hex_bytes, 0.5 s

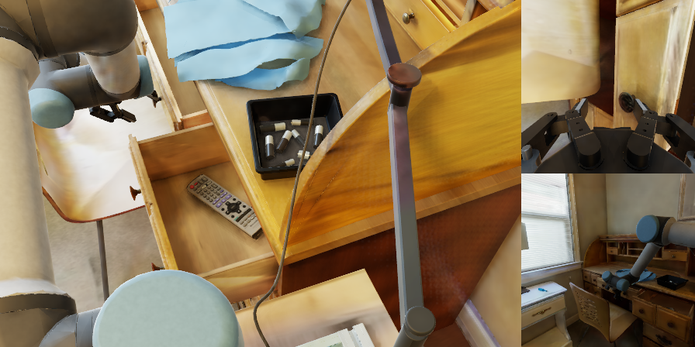R -264 949 916, 59 78 22, 73 -63 28, 65. Camera 854, 0 79 61, 100 0 0

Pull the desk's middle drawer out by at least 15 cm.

7F94644F893A80C8033E1
